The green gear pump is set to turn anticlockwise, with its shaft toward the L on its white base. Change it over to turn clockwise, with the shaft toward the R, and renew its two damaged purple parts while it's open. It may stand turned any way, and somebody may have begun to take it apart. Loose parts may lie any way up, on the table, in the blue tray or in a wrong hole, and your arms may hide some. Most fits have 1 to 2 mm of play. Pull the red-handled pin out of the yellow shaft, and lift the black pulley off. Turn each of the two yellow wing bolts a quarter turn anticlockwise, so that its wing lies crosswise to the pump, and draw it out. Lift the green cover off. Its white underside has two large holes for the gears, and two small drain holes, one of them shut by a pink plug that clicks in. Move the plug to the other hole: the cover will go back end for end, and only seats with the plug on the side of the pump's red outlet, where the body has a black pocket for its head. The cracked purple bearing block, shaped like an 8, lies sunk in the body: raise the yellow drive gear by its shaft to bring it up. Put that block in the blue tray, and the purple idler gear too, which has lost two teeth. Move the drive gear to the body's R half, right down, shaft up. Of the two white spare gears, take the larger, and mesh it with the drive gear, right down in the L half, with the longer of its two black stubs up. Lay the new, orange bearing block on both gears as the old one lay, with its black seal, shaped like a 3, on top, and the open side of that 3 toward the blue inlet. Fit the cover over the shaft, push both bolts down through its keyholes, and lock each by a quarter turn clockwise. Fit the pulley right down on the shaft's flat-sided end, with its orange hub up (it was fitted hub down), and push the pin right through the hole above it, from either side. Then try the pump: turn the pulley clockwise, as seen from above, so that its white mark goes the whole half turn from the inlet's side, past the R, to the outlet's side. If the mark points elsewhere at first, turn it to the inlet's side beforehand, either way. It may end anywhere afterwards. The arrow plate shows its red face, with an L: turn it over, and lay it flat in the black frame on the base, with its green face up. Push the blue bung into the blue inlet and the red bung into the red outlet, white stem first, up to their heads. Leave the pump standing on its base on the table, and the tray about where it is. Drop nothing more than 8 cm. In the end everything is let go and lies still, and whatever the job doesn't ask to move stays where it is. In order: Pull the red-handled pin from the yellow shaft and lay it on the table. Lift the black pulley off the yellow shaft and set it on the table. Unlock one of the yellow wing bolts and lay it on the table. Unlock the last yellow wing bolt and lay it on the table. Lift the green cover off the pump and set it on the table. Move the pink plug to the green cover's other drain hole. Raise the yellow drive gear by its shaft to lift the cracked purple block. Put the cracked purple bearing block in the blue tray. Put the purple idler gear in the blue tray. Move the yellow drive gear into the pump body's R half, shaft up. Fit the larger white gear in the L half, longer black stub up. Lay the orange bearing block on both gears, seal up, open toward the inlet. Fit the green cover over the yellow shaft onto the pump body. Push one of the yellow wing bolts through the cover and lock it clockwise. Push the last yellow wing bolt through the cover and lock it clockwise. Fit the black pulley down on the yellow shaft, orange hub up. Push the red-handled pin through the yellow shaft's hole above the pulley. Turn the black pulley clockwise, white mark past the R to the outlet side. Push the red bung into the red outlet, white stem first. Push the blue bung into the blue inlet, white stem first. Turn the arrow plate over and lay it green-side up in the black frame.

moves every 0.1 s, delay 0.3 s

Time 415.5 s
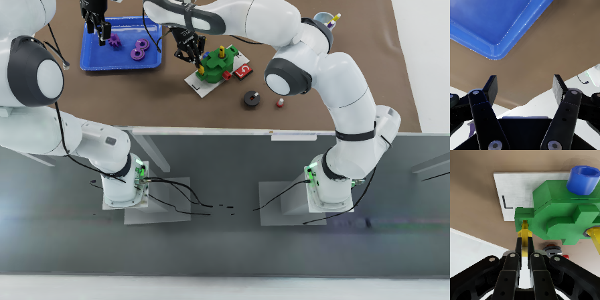C572 R481725407534586463575499566010e551652363 L391704419469591473567500425068e399611322

R501505500
R501505500
R501504500
R501502500
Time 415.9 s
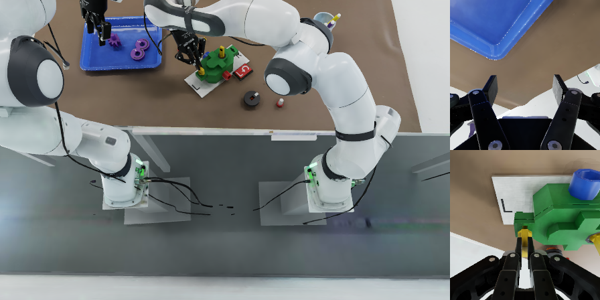C572 R481728407534586463575499566010e552652363 L391704419469591473567500425068e399611322

hold
hold
hold
R500500500500501500490
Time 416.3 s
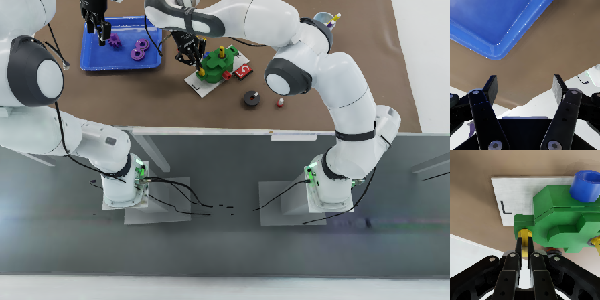C572 R481729407534586463575499566010e552652363 L391704419469591473567500425068e399611322

R500499500500503500490
R500499500500508500490
R500499500500513500490
R501500499500519500490
R501500499499523500490
R501500499499525500490
R501499499499525500490
R501499499499525499490
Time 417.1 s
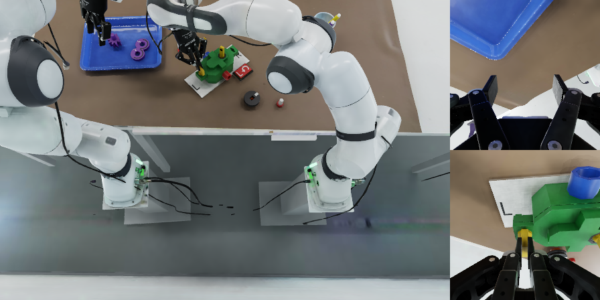C572 R481728407529587460582499557010e554650363 L391704419469591473567500425068e399611322

R501499499499525499490
R501499499499526499490
R501499499500526499490
R501499499500526499490
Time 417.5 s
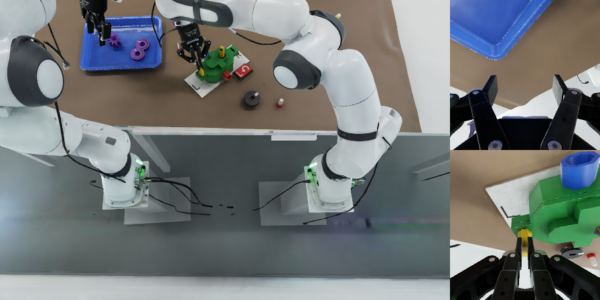C572 R482729407520587454592499538010e557645364 L391704419469591473567500425068e399611322

R501499499500525500490
R501499499499525500490
R501499499499525500490
R501499499499526500490
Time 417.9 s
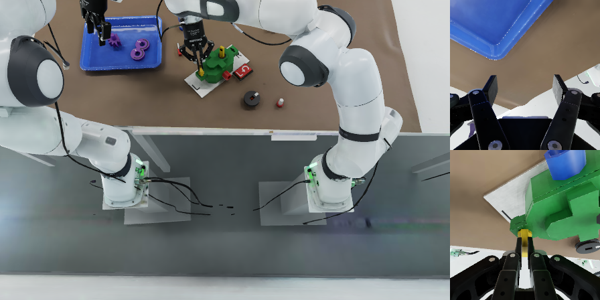C572 R482729407509587451599499517010e561640362 L391704419469591473567500425068e399611322

R501499499499526500490
R501499499499526500490
R501499499499526500490
R501499498498525499490
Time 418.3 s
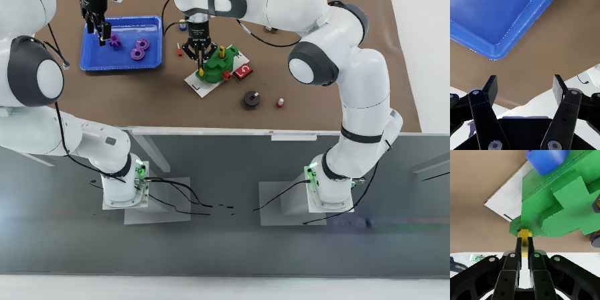C572 R482729407499587451600499497010e565636360 L391704419469591473567500425068e399611322

R501499498498525499490
R501499499498525499490
R501499499498525500490
R501499499498525500490
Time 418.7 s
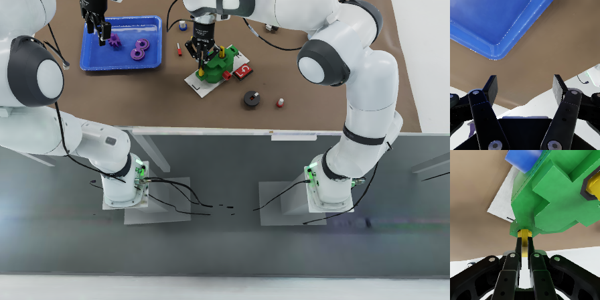C572 R483729407487587453596499472010e569630357 L391704419469591473567500425068e399611322

R501499498499525500490
R500499498499525499490
R500499498499525499490
R500498498498524499490
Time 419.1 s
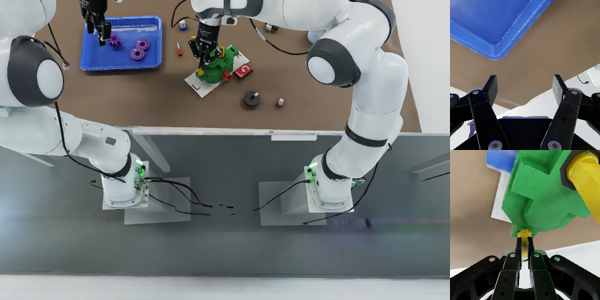C572 R483729407476587456588500452010e573626353 L391704419469591473567500425068e399611322

R500498499498523500490
R500498499498519500490
R500498499498515500490
R499498499498510500490
